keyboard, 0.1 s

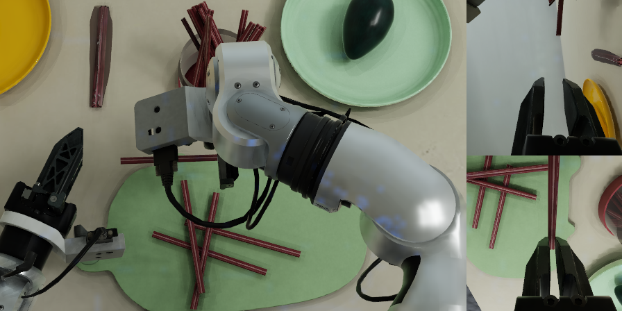R -12 748 289, -5 100 0, -9 -1 100, 5. L -168 728 295, 36 2 93, -21 98 6, 18. Camera 833, -2 93 36, 100 2 0

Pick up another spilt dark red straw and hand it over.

R> a2 r3 s2 e6 j1 x5 L> d11 s2
